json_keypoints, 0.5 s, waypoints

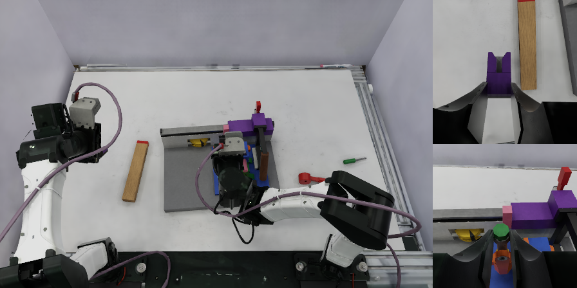R 302 -17 186, 100 5 -2, 5 -100 0, 20. L 269 338 202, 64 -10 -77, -17 -99 -1, 27. Camera -168 9 954, 52 0 -86, -1 -100 0
{"right": {"points": [181.8, -23.3, 187.7, 300.6, 2.6, 185.9, 302.6, -36.9, 185.9]}, "left": {"points": [192.6, 349.8, 294.4, 265.0, 314.6, 202.2, 272.9, 361.4, 202.8]}}

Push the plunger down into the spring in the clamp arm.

{"right": {"points": [182.5, -23.5, 173.8, 301.8, -7.3, 172.3, 302.8, -27.3, 172.2]}, "left": {"points": [192.8, 349.8, 294.2, 267.4, 328.2, 202.2, 270.7, 347.9, 202.4]}}
